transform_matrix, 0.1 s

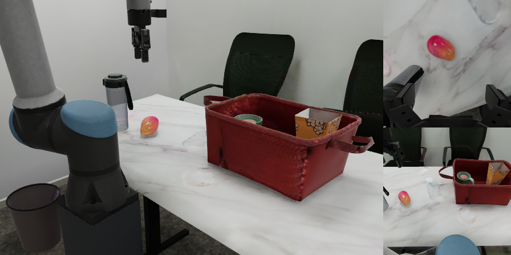R 374 225 278, -2 -2 -100, -47 -88 3, 85. Camera -435 -649 470, 73 59 -35, 63 -78 0
matrix: 0.880 -0.474 -0.017 0.374 -0.475 -0.880 -0.021 0.225 -0.005 0.026 -1.000 0.278; gripper: 0.085

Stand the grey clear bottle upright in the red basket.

matrix: 0.855 -0.518 -0.009 0.362 -0.518 -0.855 -0.005 0.302 -0.005 0.009 -1.000 0.276
